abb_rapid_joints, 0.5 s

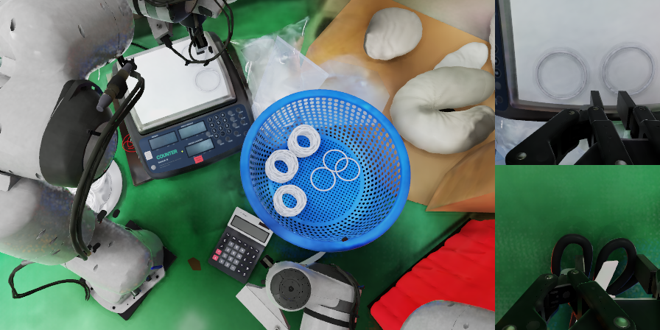R joints 135 -30 -97 -164 -79 147 118, 190 -43 37, 9 1 -100, 14 99 2, 56. L joints 8 5 11 -121 -1 126 50, 522 485 228, -1 0 -100, 52 85 -1, 24. Camera 124 23 1033, 25 19 -95, 60 -80 0
T_ROB_R: MoveAbsJ [134.8,-29.5,-96.8,-163.9,-79.1,147.3,118.3], vmax, fine, tool0;
T_ROB_R: g_MoveTo 55.7;
T_ROB_L: MoveAbsJ [7.8,4.7,11.3,-121.4,-1.5,125.7,50.4], vmax, fine, tool0;
T_ROB_L: g_MoveTo 24.0;

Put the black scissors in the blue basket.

T_ROB_R: MoveAbsJ [134.6,-29.3,-96.3,-163.9,-77.3,146.6,116.8], vmax, fine, tool0;
T_ROB_R: g_MoveTo 15.2;
T_ROB_L: g_MoveTo 24.1;
